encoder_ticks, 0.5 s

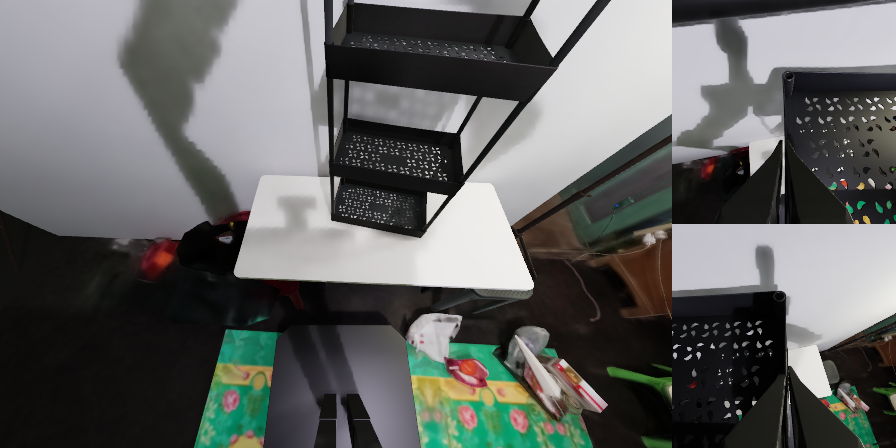R joints 36 142 -63 -81 -113 -48 69, 642 -302 806, 67 -13 -73, -21 -98 -2, 3. L joints 128 -10 -97 60 108 39 -67, 710 25 819, 71 -15 -68, -22 -98 -1, 3. Torso joints 21. Base. Camera 218 26 685, 50 0 -87, 0 -100 0
2456,3661,1336,1122,766,1497,2833,3,3510,1937,947,2735,3272,2486,1282,3,21,0,0,2048

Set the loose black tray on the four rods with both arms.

2460,3661,1339,1119,766,1496,2834,0,3501,1937,948,2737,3272,2488,1282,0,21,0,0,2048
